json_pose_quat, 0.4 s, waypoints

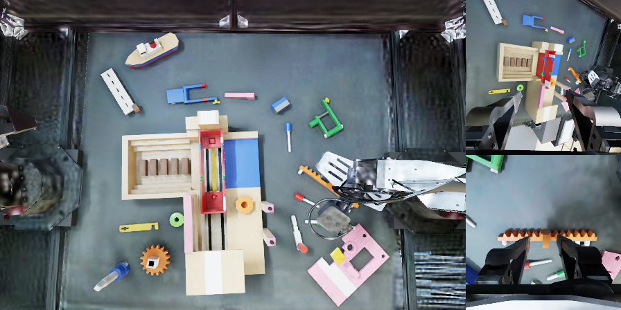R 20 -242 62, -2 2 -100, -58 -82 0, 37. L 60 255 392, 12 -49 -87, 19 -84 50, 61. Camera 0 1 699, 12 0 -99, 1 -100 0
{"right": {"position": [0.020, -0.242, 0.062], "rotation": [0.006, -0.953, 0.302, 0.011], "gripper": 0.037}, "left": {"position": [0.060, 0.255, 0.392], "rotation": [0.257, 0.960, 0.109, 0.032], "gripper": 0.061}}

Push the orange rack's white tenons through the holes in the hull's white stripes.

{"right": {"position": [0.019, -0.245, 0.031], "rotation": [0.007, -0.955, 0.298, 0.008], "gripper": 0.036}, "left": {"position": [0.060, 0.255, 0.393], "rotation": [0.258, 0.959, 0.109, 0.033]}}
